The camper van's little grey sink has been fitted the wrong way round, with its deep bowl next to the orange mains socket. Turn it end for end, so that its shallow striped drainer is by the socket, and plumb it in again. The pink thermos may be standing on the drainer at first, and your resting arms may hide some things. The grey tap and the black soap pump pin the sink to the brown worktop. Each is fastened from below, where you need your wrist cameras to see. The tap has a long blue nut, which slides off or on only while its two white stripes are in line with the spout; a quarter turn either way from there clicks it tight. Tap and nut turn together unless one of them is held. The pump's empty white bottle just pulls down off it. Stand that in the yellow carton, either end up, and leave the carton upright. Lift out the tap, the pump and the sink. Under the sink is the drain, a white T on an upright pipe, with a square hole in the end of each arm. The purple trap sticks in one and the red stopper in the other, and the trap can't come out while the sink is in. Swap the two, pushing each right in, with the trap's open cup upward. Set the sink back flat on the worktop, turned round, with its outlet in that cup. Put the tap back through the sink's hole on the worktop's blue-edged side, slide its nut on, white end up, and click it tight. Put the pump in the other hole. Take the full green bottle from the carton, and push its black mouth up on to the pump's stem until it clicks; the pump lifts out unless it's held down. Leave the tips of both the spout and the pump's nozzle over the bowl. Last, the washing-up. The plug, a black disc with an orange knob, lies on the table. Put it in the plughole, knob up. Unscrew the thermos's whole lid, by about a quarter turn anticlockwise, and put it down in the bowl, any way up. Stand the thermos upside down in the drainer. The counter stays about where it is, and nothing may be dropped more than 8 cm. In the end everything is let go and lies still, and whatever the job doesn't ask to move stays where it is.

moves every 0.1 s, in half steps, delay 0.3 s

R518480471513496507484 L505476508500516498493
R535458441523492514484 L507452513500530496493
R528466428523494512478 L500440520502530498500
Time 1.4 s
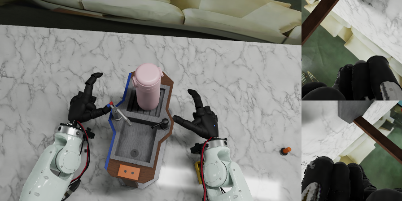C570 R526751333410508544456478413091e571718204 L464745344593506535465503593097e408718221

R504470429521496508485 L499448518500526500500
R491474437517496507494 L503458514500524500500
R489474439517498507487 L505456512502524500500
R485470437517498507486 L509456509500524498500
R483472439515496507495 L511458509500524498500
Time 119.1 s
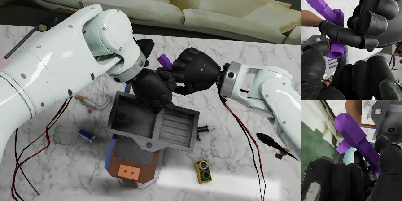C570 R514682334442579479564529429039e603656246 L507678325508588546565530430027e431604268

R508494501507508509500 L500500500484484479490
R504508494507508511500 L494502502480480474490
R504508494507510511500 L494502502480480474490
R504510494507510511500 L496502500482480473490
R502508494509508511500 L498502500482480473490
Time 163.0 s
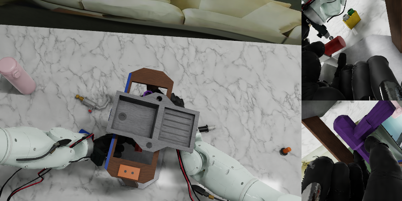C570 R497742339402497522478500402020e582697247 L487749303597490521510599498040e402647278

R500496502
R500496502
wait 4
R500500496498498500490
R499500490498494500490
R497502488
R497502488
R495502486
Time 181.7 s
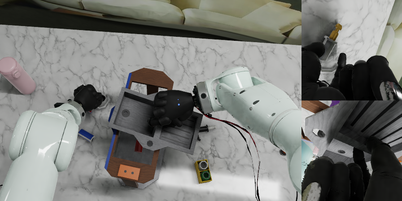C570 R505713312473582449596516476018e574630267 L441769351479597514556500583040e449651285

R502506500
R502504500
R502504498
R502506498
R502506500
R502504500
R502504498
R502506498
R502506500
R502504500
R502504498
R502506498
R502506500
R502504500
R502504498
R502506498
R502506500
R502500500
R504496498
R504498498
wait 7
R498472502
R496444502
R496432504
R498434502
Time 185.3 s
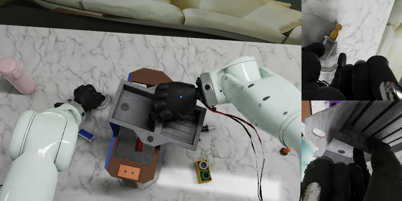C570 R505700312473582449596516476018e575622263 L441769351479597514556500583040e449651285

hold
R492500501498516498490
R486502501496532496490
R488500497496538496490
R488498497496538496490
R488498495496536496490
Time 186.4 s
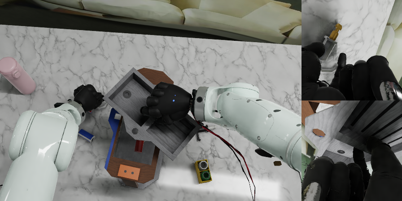C570 R500699314455581462574510433018e575610255 L441769351479597514556500583040e449651285

R484498495496536496490
R481496493496534496490
R482496495496536496490
R480498496496536498490
R480498496496536498490
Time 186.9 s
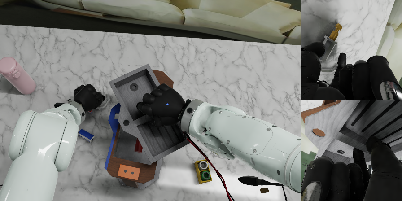C570 R497699315446581477546505411018e574605251 L441769351479597514556500583040e449651285

R480498496496534496490
R478496496498534496490
R478496496498536498490
R475500494496534498490
R476502496496532498490
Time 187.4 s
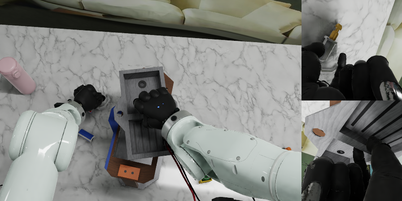C570 R494699316443582495512501401018e569603252 L441769351479597514556500583040e449651285

R480512498498524498490
R484520497498516500490
R490518497498508500490
R492516499e481502508
R496516502e480498506
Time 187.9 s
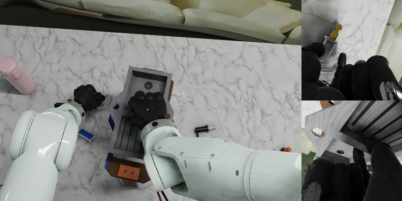C570 R491701315445583508485499401018e563604256 L441769351479597514556500583040e449651285

R500516502
R500514502
R500518500
R500518500
R500512500
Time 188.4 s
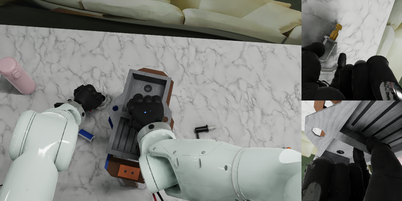C570 R490704315445583508484499401018e560606259 L441769351479597514556500583040e449651285

R498506500
Re490496499
Re490496499
hold
hold
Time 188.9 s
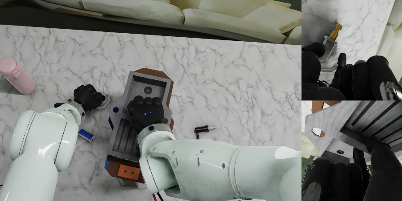C570 R490707315444583507484498401018e559607260 L441769351479597514556500583040e449651285

hold
R500506502498498500490
R500512500496496500490
R502512500496496500490
R502514500
R502516500
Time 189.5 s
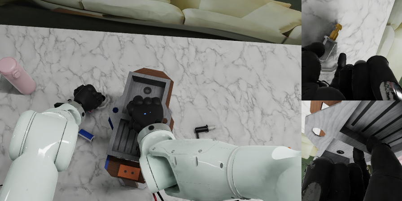C570 R490707315444583506485497401017e558607260 L441769351479597514556500583040e449651285

R500514498
R500514498
R500516498
R500516498
R500516498
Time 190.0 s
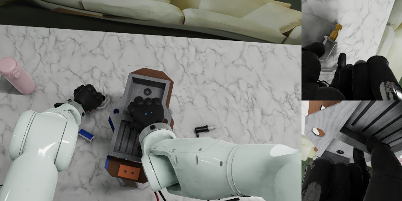C570 R490710315444583505486497401017e558608261 L441769351479597514556500583040e449651285

R500516500
R500514498
R500514498
R500516500
R500516500
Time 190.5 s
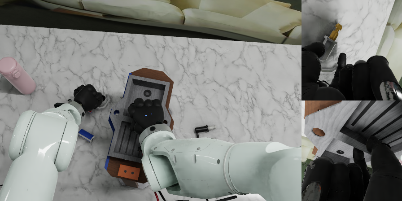C570 R490713315444583505486496401017e557610263 L441769351479597514556500583040e449651285

R500516500
R500500500
R500500500
hold
hold
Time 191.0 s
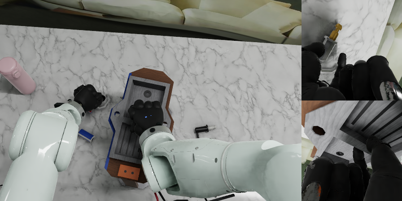C570 R490715315444583504486496401017e557612264 L441769351479597514556500583040e449651285

hold
R498506500
R500512500
R500514500
R500516500
R500500500
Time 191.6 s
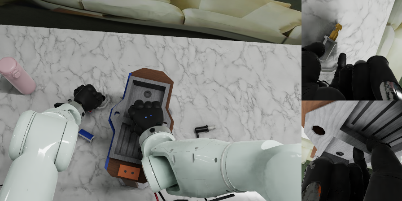C570 R490716315444583505486496401017e557612264 L441769351479597514556500583040e449651285

R500500500
hold
hold
hold
R500488500
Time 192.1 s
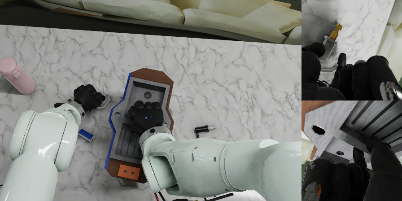C570 R490717315444583504486496401017e557613264 L441769351479597514556500583040e449651285

R500474500
R498466500
R498466500
R500468498
R500468500
R500480500
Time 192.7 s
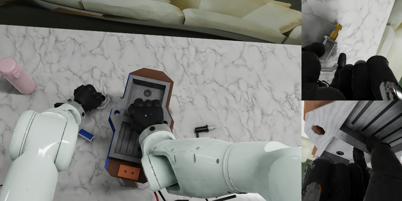C570 R490712315444583504486496401017e557610262 L441769351479597514556500583040e449651285

R500492498
hold
hold
hold
hold
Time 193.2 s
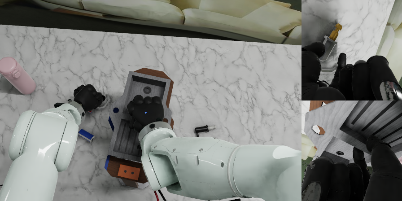C570 R490708315444583505486496401017e558607260 L441769351479597514556500583040e449651285

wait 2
R500504500
R500508498498500496490
R500512498496498494490
R500512498496498494490
R500512502
R500514502
R502516500
R502518500
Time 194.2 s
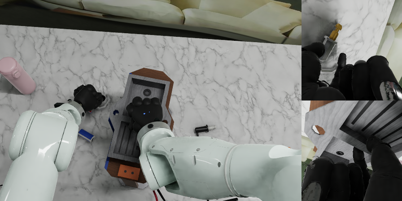C570 R490710314447584502487494401017e557607260 L441769351479597514556500583040e449651285

R502518500
R502516500
R502516500
R500518500
R500514500
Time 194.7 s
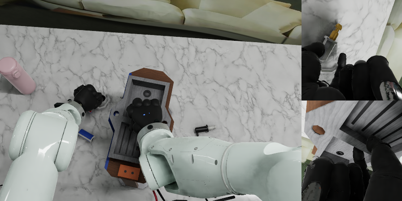C570 R490713314447584502487494401017e556609262 L441769351479597514556500583040e449651285

R502514500
R502516500
R500518500
R500518500
R502516500
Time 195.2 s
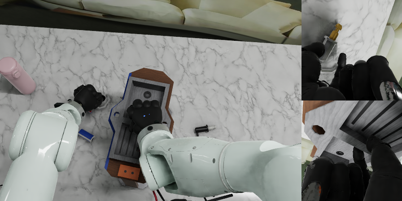C570 R490715314447584502487494401017e555611263 L441769351479597514556500583040e449651285

R502516500
R502512500
R500506500
R502506498
R502506498
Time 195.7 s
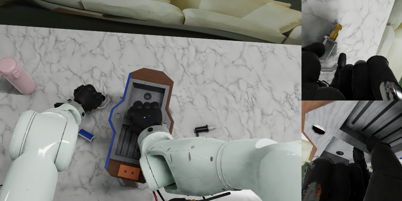C570 R490718315447584502487494401017e555613265 L441769351479597514556500583040e449651285

R502506498
R502506498
R502506498
R500500500
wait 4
R500500500500500500514
hold
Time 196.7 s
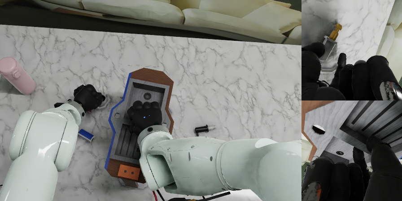C570 R490718315447585502487494401017e555613265 L441769351479597514556500583040e449651285

hold
R500500500500500500492
R500500500500500500491
R500500500500500500495
R504500504
R504500504
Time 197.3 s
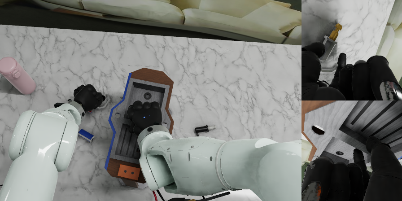C570 R490718314446584501488494401019e555613265 L441769351479597514556500583040e449651285

R504500504
R504500504502502500518
R504500504502502500518
R500502500500500500509
hold
hold
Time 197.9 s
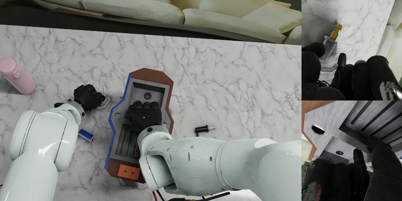C570 R490718315447585503487495401032e555612264 L441769351479597514556500583040e449651285

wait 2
R502474500
R504446502
R529444506500494496500
R554464504499488492500
R571478504499492490500
R565486505499494490500
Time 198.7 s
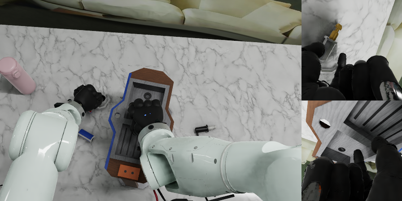C570 R492712315448585500490493401033e557608260 L441769351479597514556500583040e449651285

R558490503499492490500
R558494503499492490500
R559494505499494490500
R557502506499494490500
R555508506499494490500
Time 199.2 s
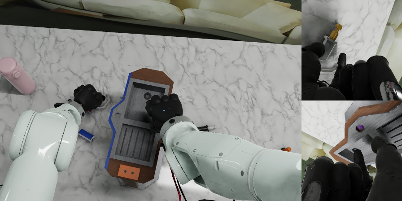C570 R507709315456590494498493400033e562601252 L441769351479597514556500583040e449651285

R555512506501494490500
R553512508501494490500
R555526510503492486500
R557540514505492484500
R553550510503492484500
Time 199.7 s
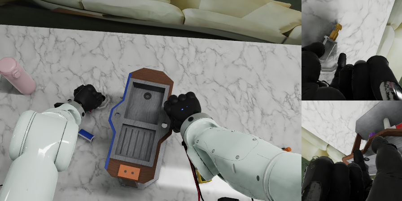C570 R520711316465593491504492400033e563599250 L441769351479597514556500583040e449651285

R547558510503494484500
R539562511503494484500
R535566507503494486500
R531566510503496486500
R527572510503496484500
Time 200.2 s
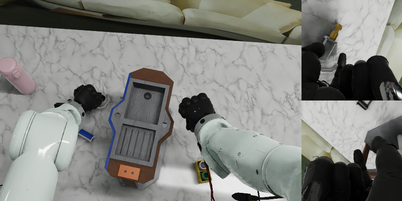C570 R532723319479598493511495401033e561604256 L441769351479597514556500583040e449651285

R521570508505494486500
R519572507505494486500
R521574508503496486500
R517572509503496486500
R517572509505494486500
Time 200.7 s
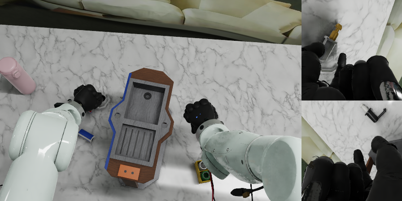C570 R539740322493600497515498401033e557617267 L441769351479597514556500583040e449651285

R515574507505494486500
R515568507503496486500
R508544503501496492500
R508534503501498492500
R510534505503498492500
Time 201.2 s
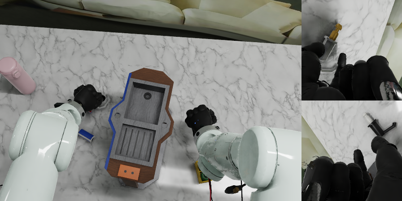C570 R543757325506600501519500402033e552631274 L441769351479597514556500583040e449651285

R508534503501498492500
R508528503502498494500
R504520504
R504518502502498496500
R504516502
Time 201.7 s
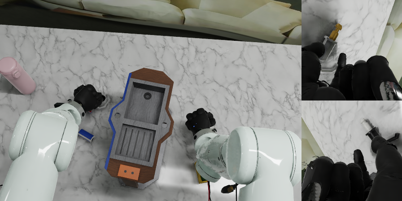C570 R545764326512599502520500402033e549640276 L441769351479597514556500583040e449651285

R504516502500498496500
R504514502
R502514502502498496500
R502508500
hold
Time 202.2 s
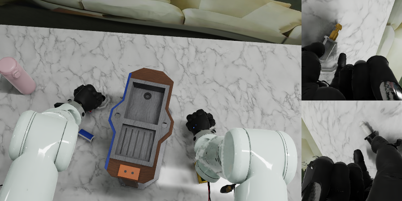C570 R546768327515599503522500402033e548644277 L441769351479597514556500583040e449651285

hold
hold
R500512498500506500500 L500510500500492498500
R500522494502508498500 L502518500500486498500
R495524492502508498500 L504520498500486498500
R495516492 L504512498500492498500
